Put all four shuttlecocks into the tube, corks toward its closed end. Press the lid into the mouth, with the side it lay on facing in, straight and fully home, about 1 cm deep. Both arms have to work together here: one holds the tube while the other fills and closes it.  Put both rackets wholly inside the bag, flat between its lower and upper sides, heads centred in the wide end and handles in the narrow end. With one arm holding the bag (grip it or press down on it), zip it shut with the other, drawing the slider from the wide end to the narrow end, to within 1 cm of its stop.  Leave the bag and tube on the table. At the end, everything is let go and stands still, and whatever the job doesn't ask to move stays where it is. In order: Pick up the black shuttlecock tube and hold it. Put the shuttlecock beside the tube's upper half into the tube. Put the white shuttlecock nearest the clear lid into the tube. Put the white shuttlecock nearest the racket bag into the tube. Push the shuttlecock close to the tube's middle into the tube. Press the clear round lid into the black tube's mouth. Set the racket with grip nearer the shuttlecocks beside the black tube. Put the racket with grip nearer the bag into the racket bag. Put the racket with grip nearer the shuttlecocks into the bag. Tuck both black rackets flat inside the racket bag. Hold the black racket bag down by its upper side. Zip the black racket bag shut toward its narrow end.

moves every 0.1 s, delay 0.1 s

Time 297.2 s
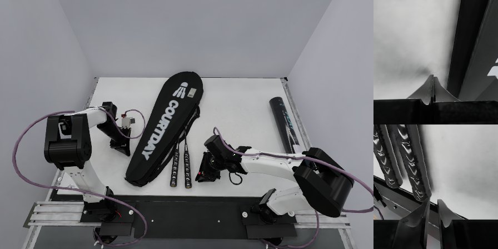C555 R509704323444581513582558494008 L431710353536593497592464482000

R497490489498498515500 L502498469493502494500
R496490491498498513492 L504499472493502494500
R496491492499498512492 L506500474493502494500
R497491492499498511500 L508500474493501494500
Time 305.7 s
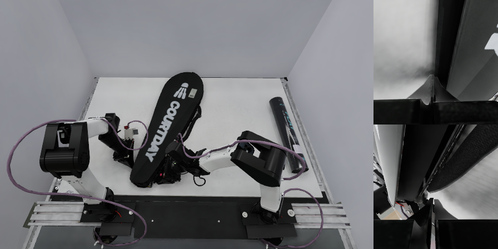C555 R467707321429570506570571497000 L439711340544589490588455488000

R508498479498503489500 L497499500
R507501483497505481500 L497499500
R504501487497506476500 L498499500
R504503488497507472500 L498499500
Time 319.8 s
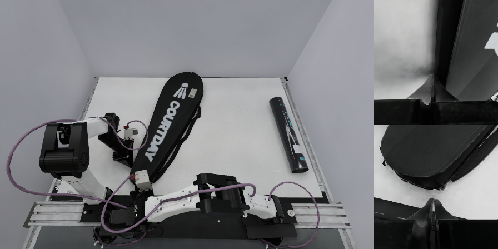C555 R457707314482553583597496523000 L439711340543590490589457487000

R500502499
R500501499
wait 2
R501501500
R502501500
R505502502
R507503504
R508503506
R507501507
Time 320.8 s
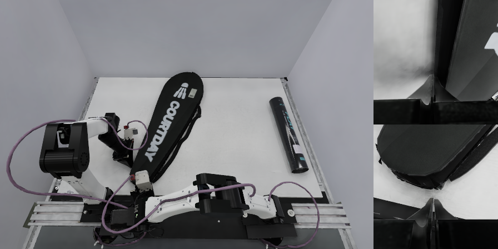C555 R459709314483553583597493524000 L439711340543590490589457487000

R503497508499500503500
R500494509498501504500
R501494510498501503500
R501494510498501503500
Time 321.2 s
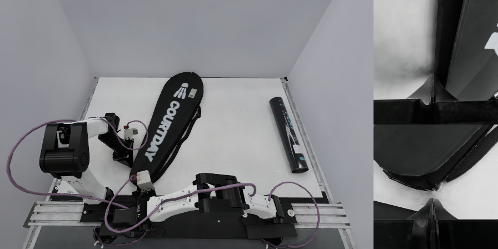C555 R459709315483553583597493524000 L439711340543590490589457487000

R501494509498500503500
R500494507498500503500
R500494508497500503500
R500494509497501503500
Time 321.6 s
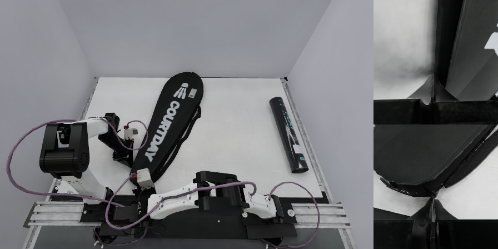C555 R459709317483552583597492525000 L439711340543590490589457487000

R500494510497501504500
R500494510497502504500
R500494510497502505500
R500494510497502505500
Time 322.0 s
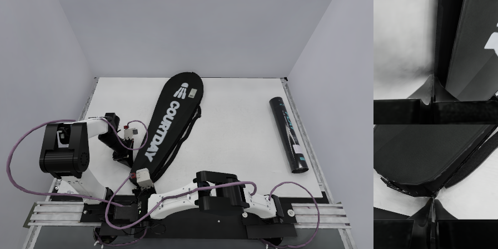C555 R459709317483553583596491526000 L439711340543590490589457487000

R500494510497502505500
R500494510497502505500
R500494510497503505500
R500494510498503504500
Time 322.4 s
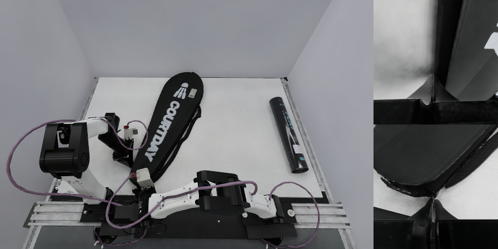C555 R459709317482554582596492526000 L439711340543590490589457487000

R500494509500503503500
R500494509501503503500
R501494509502502502500
R501494509503502502500
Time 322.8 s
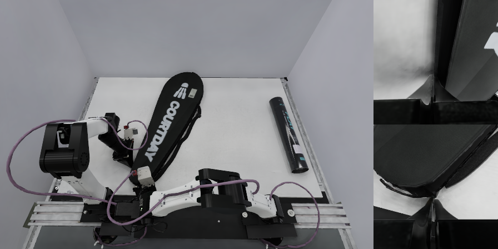C555 R459710317481557580596495527000 L439711340542590490589457487000

R501494509503502502500
R501494509504503501500
R501494509504503501500
R501494509504503501500
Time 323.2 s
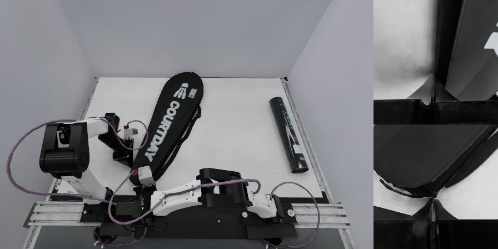C555 R459710317480557580596496527000 L438711340542590490589457487000

R501494509504502500500
R501493510504502500500
R501493510504502500500
R501493511504503501500
R501493512504503501500
R501493514504503501500
R501492515504503501500
R501492516504502501500
R501492516504503501500
R501492516504503501500
R501492516505503500500
R501492516505503500500
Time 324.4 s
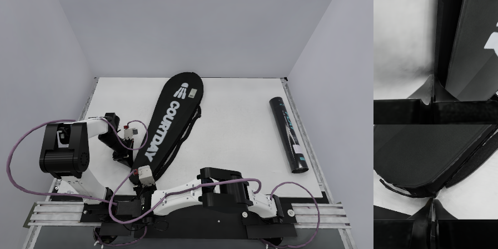C555 R459710317480558579596496527000 L438711340542590490589457487000

R501492516505503500500
R501492516505503501500
R501492516505504501500
R501492516505504501500
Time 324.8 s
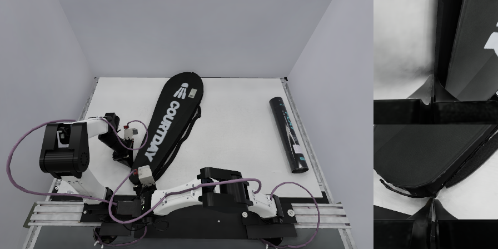C555 R459710317480558579596496528000 L438711340542590490589457487000

R501492516505504501500
R501492516505504501500
R501492516505504501500
R501492516505504501500
R501492516505504501500
R501492516505504501500
R502492514505504501500
R502491512505504501500
R503491506505504501500
R504490501505504501500
R505490496504504501500
R506489492503503501500
R506489491499501503500
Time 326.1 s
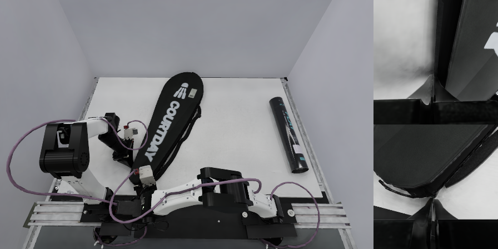C555 R459710317480558579597499525000 L438711340542590490589457487000

R507489490494499506500
R506491488487497510500
R502496483481495514500
R496501477476493516500
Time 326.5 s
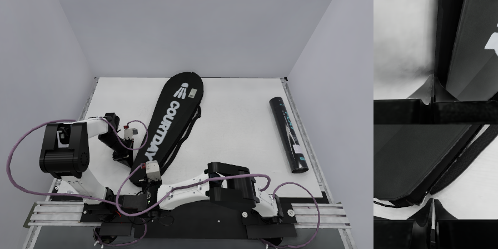C555 R464706321481559578598504521000 L438711340542590490589457487000

R493505473473491517500
R491507470472489517500
R489506469472488517500
R488504468471488518500
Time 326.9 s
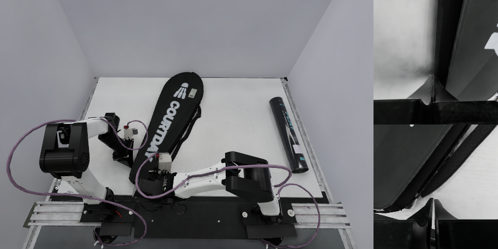C555 R467707322470571564595526516000 L438711340542590490589457487000

R486503467471487519500
R487502467471487519500
R487500466471487520500
R486498465471487520500
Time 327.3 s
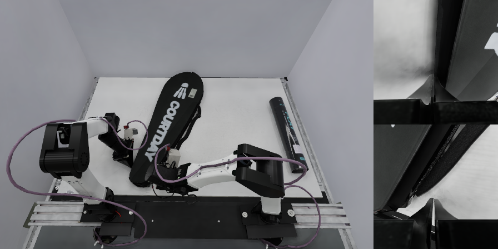C555 R469708323457577546589543511000 L438711340542590490589457487000

R486496465471487521500
R485494465472487522500
R485493465472487522500
R484492468475487520500
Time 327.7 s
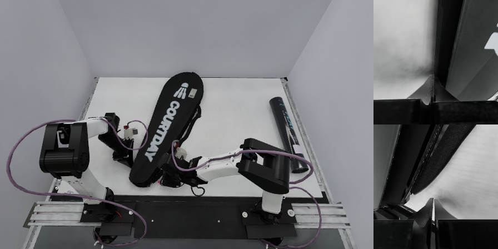C555 R471710323445578531582557502000 L438711340542590490589457487000

R482491471478487518500
R480492476484488514500
R481497478488488509500
R481503477491489505500
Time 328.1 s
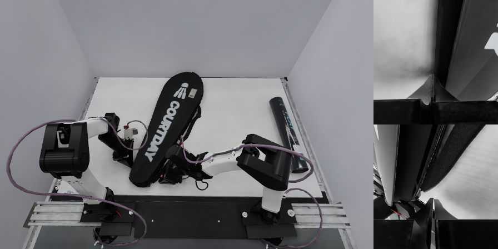C555 R469707324433572518572569494000 L438711340542590490589457487000

R480507476492490503500
R476504477494490503500
R472499478495490504500
R472497479495491504500
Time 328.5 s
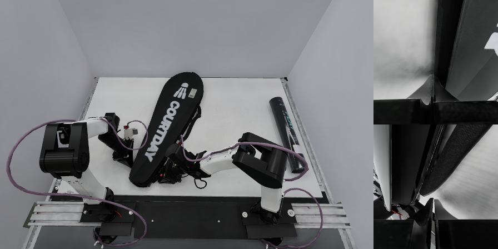C555 R467709325433572516572569493000 L438711340542590490589457487000

R474498478495491503500
R477501476495491502500
R478502475494491501500
R479503474494491500500
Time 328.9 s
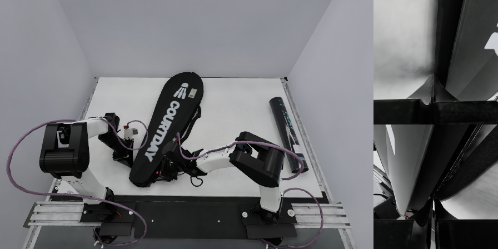C555 R464707327431570517570571494000 L438711340542590490589457487000

R480503474494491500500
R478501474495491501500
R477499475495491502500
R476498475495491503500
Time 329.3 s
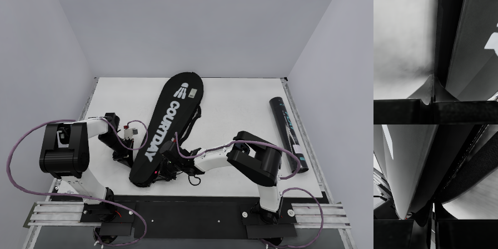C555 R463708327433573515573568493000 L438711340542590490589457487000

R476497476496491504500
R476496476496491504500
R477495476497491505500
R477494477497491505500
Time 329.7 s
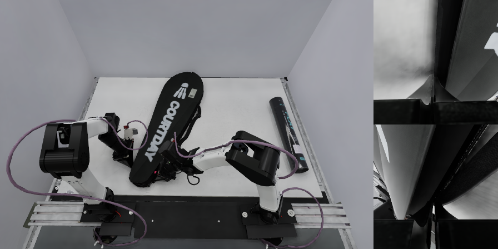C555 R463709327434574514574567492000 L438711340542590490589457487000

R477494477497491505500
R477494477497491505500
R478493479498492506500
R481490483499494506500
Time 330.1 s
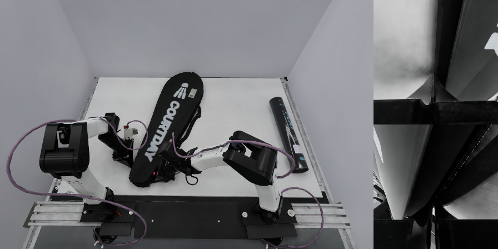C555 R461711324435575510575566493000 L438711341542590490589457487000

R486488491500496507500
R490489498500499506500
R491490500500499505500
R491490500500499505500
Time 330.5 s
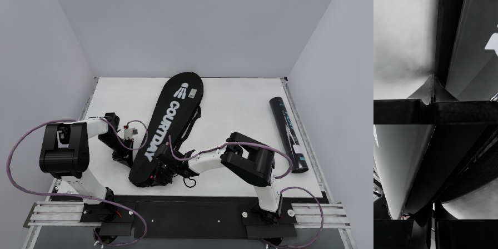C555 R459710321434574508574567494000 L438711341542590490590457487000

R491490500500499505500
R491490500500499505500
R492490501501499505500
R492491501501499505500
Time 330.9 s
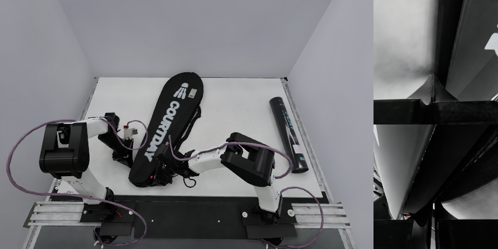C555 R459710321433574508574567494000 L438711341542590491590457487000

R492491501501499504500
R492491501501500504500
R492492501501500504500
R493492501501500504500
R493491501501500504500
R493491501501500504500
R493492501501500504500
R493492501501500504500
R493492501501500504500
R493492501501500504500
R495492500501500504500
R498492499501500504500 L502500499
R504492496501500504500
R511493494501500504500 L502500499
R514493492504500502500 L502500499
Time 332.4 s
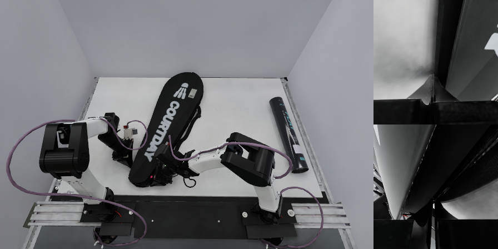C555 R459710321432573508573569495000 L438711341542590491590458487000

R518493489506501498500 L502500499
R518495490511502491500
R521504492516505484500
R525515495519508477500
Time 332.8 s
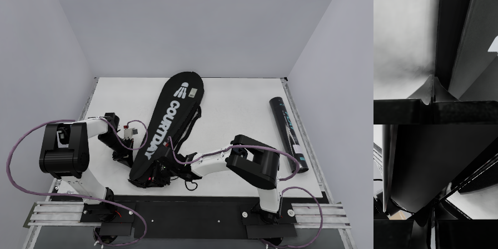C555 R456702318426566513567574502000 L439710341543590491589456487000

R529522497521509472500 L499502500
R533524499523509469500 L498502500
R538526501524509466500 L498502500
R542529504524509464500 L498502500
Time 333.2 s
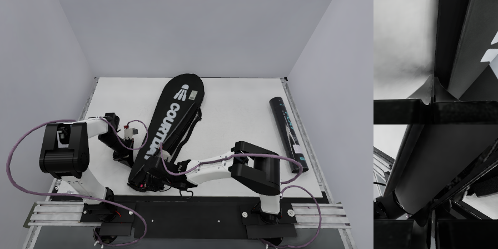C555 R451699313432568528573568511000 L439710340544589490589455487000

R546533510526511463500 L497502500
R550539515527512461500 L497502500
R553545515528513458500 L497501501
R556544517523511462500 L497501501
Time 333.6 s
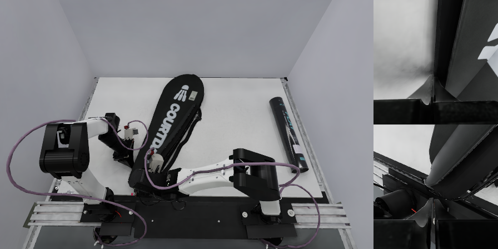C555 R448697310442569544581557518000 L439710340544589490589455487000

R556538518524511462500 L497501501
R557533520525511463500 L497501501
R552529519528512462500 L498501501
R553528515530511461500 L498501500
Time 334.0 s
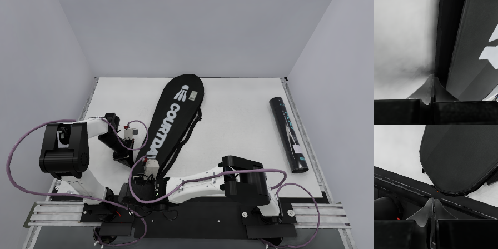C555 R448699309453568556587544520000 L439710340543590490589456487000

R556526517531512460500
R558522520532512460500
R557519525530511462500
R555516528527509465500
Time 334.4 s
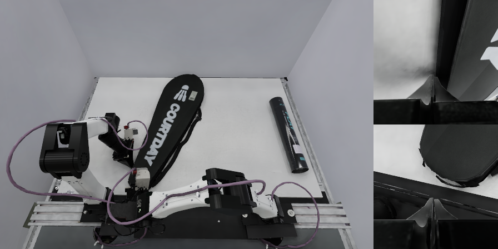C555 R446703306466564569594528520000 L439711340543590490589457487000

R554513531523507468500
R550511532519505471500
R546509530516504474500
R544509529515504475500
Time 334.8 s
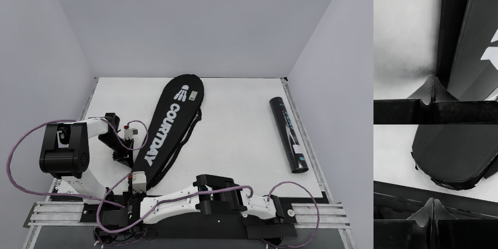C555 R447705307475560576597519518000 L439711340542590490589457487000

R543510528514503476500
R545511526514503475500
R547511525513503475500
R547510525513503476500
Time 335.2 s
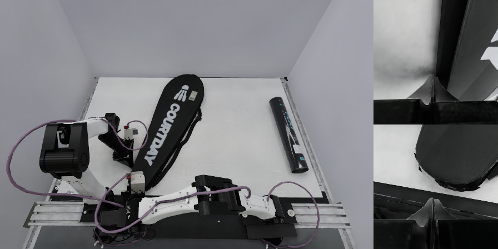C555 R445705308475559577597518518000 L439711340542590490589457487000

R547509525513503476500
R547509525513503476500
R547509525513503476500
R546509524513503476500
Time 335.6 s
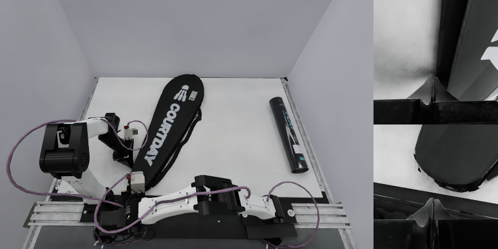C555 R446705309476558578597516518000 L439711340542590490589457487000

R543510521511502478500
R538508516509501480500
R530505510506500484500
R521500505504500488500
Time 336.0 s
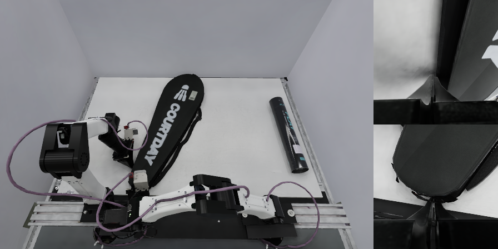C555 R452707313484554582599505516000 L439711340542590490589457487000

R517500503502500490500
R514501502501500492500
R510501500500500494500
R506501500
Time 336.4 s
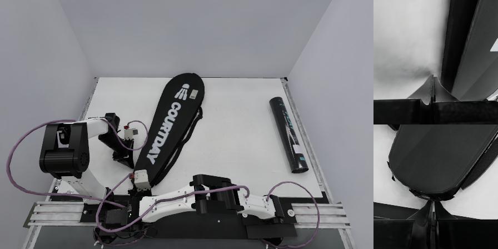C555 R456707314487553584599498517000 L439711340542590490589457487000

R502501500
hold
R498500499
R498500499
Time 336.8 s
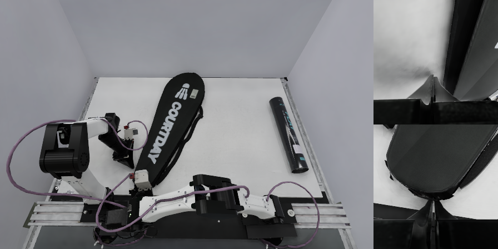C555 R457707314489553584598495516000 L439711340542590490589457487000

R498500499
R497500499
R498500499
R498500499
R498500499
R498500499
R498499498
R498499496
R499497493
R501496490
R507495489
R514495490
R522495491
R528493491
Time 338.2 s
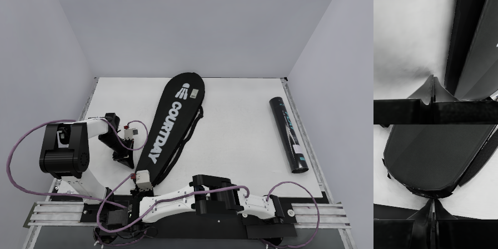C555 R460708314491554584599493515000 L439711340542590490589457487000

R526485492499499504500
R525484493499500506500
R520483494498499508500
R517483493498497509500
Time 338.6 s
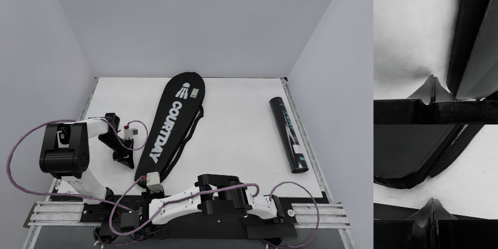C555 R471709313493553584598488515000 L439711340542590490589457487000

R511483495496492508500
R507484496494486507500
R501486498492481506500
R496487499490478506500
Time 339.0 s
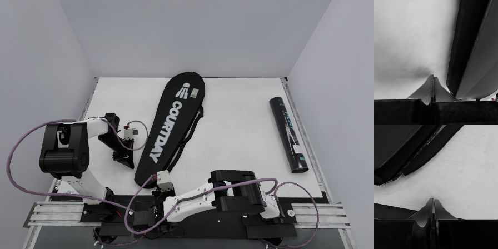C555 R480708314488555583597488521000 L439711340542590490589457487000

R489488500491481506500
R486489500491482506500
R486490497492482505500
R490491496492481504500
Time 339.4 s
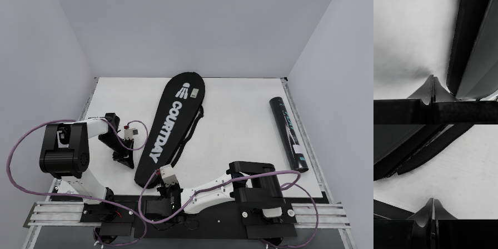C555 R482708316476561576592489538000 L439711340542590490589457487000

R491489496493484505500
R489488496493485506500
R488488495494486507500
R489489494495489507500
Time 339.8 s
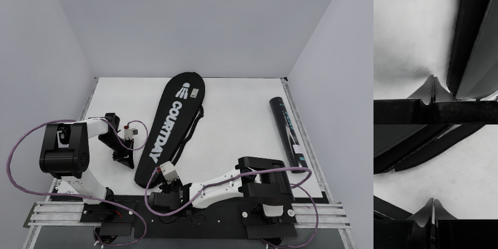C555 R483708318470564570588489547000 L439711340542590490589457487000

R488488493496492507500
R487488493496494507500
R488488493497496507500
R488488494497496507500
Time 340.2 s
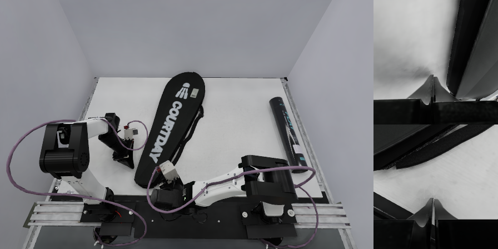C555 R483708317467566567585490552000 L439711340542590490589457487000

R490488495498497507500
R493492496498498505500
R498498498
R500502499
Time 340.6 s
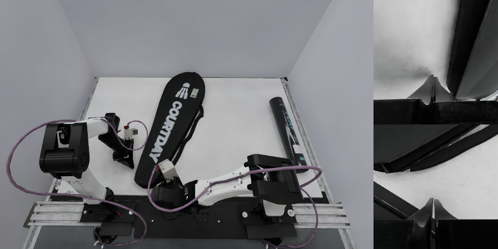C555 R480704316460565565584497555000 L439711340542590490589457487000

R502503500
R502502500
R502502500
R502502500
R501502500
R501502500
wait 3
R505500500
R509500499
R519497498
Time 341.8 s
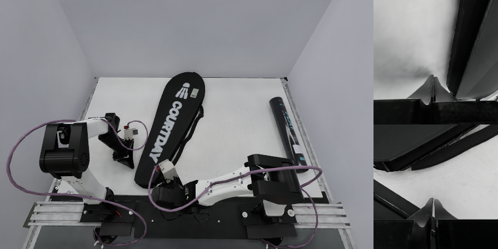C555 R481705316461566564583497555000 L439711340542590490589457487000

R525492496
R530482496 L498492501
R531477496 L496485501
R534471498 L492467503
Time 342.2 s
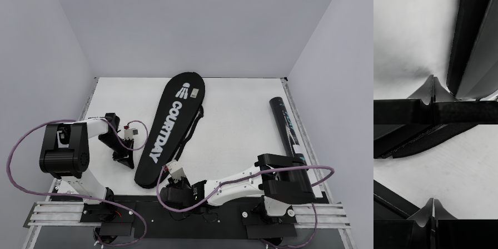C555 R490703316461566564584497555000 L439710340543590489589456488000

R536467499 L487450507
R533473513501497499514 L490448518506501501500
R528481527500495497506 L496453521508501501500
R522494529500494495505 L501468515506502502500
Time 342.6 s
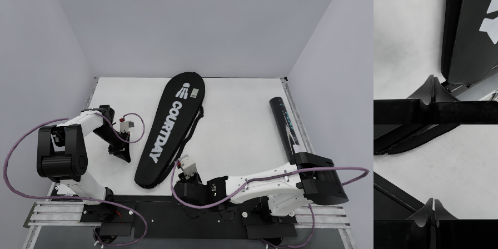C555 R497693317458564564583500555005 L436700345543590493589457487000

R515501534500492495500 L507480520506501502500
R507503532499487496500 L513487529509501502500
R503501537499485499505 L517490539512500503500
R497496528500488501505 L512494534510499502500
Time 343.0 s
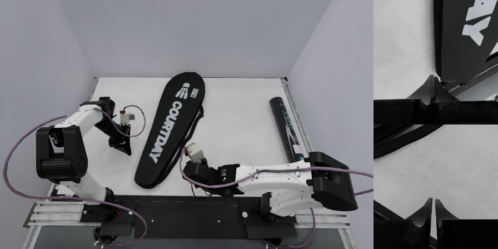C555 R506695331461568562582495557002 L440694351542591499589458482000

R493495527500486503506 L512497539511498503500
R492494528500485503505 L512498543512498503500
R495496538500485503500 L516497551515499504500
R495497531500488502500 L513496543513499503500
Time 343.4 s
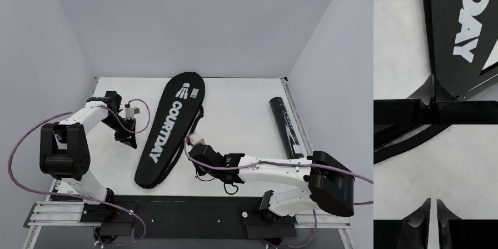C555 R509695342457569558578496562006 L444694360541591506589461479000

R491497529501486502500 L512496544514498503500
R488494532501484503500 L512495546515497503500
R489490543502485504500 L516495553517498504500
R488487538503488505500 L513495545514498503500
